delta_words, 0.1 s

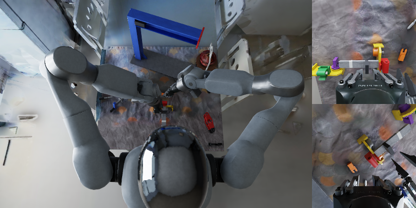R 41 1113 422, -45 89 6, -60 -25 -76, 33. L 24 1109 329, 26 97 0, 1 -1 100, 26. Camera 1217, -1 95 31, 100 1 0

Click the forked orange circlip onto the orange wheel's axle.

R down 11 away 12 tipaway 3 ccw 8 tipright 4 close 1 L right 0 tipaway 0 open 1
